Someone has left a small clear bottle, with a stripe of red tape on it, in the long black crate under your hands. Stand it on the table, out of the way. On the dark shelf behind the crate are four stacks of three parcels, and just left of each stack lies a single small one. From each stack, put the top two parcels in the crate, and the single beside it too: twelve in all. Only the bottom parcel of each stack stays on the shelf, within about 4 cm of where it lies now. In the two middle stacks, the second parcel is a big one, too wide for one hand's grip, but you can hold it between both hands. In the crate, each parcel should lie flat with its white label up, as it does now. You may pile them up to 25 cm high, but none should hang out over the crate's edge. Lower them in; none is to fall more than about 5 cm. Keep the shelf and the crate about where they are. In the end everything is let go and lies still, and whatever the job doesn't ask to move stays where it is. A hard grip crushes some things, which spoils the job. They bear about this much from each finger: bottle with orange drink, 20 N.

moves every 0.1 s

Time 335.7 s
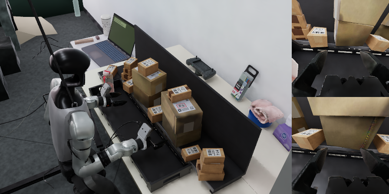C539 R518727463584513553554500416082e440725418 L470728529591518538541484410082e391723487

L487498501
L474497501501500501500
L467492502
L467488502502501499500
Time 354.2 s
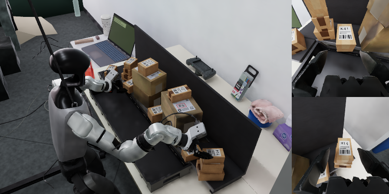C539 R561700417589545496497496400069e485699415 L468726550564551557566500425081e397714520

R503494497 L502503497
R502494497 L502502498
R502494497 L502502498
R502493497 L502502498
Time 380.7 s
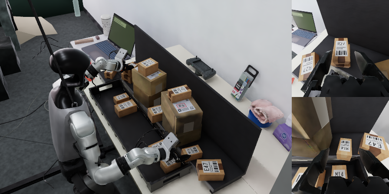C539 R542722436588528539541498409072e461715403 L477711579550551571582500442055e418703531

R510498502 L501495511501497499500
R509497501 L501496510501497500500
R506497500 L501495507
R504496500 L501496504
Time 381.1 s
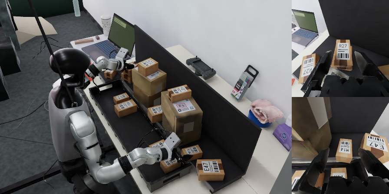C539 R544722437588529539541498409072e462715404 L477712582547551572583501444055e420702531

R503495500 L500495502
R503494500 L501494502
R503494499 L501494501
R503494499 L501494501
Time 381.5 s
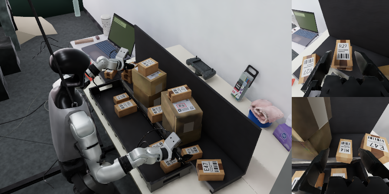C539 R544722437588528539541498409072e462715404 L477711582547551572583501445055e420702531

R502495499 L500495501
R502496499 L500496501
R501497499 L500497501
L500498501
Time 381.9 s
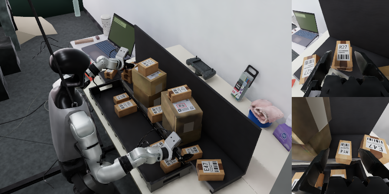C539 R545721437588527539541498409072e463715404 L478710582548550572583501445055e420701532

hold
hold
hold
R505507502499501502496 L501508502500500500516
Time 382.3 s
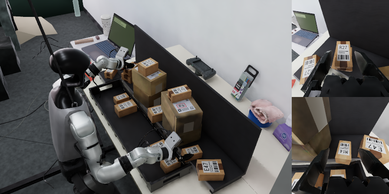C539 R545721437588527539541498409071e463715404 L478710582548550572583501445059e420701532

R509513502498501504500 L502515504500500500516
R510517502497501506500 L503518505500500500509
R506515501497500505500 L502515503
R505512501497500504500 L501513502
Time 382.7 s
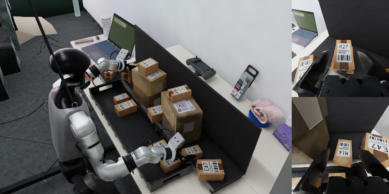C539 R548725438587532537540498408069e466715406 L478714584548549572583500445071e420702531

R504511501498500503500 L501512502
R505510501498500503500 L502513502
R505510501498500503500 L502512501
R505509502498500503500 L502512501
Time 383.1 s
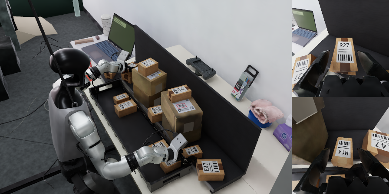C539 R550728438586536536539498408069e468714408 L479717585548550572583500445071e420703531

R505508502498500502500 L502511501
R504507501 L501510501
R502505501 L501507500
R501502501 L501505499
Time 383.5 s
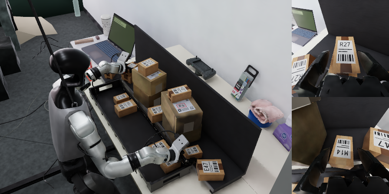C539 R551730438586538535539497408069e469714408 L479719586548549572583500445071e420703530

L501505498
L501504498
L501504498
L500503499
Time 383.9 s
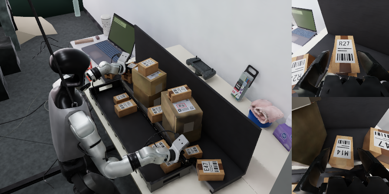C539 R551730438586538535539497408069e469714408 L479720585548550572583500445071e421703530

hold
hold
hold
hold
R500500500500500501466 L500500500500499500467
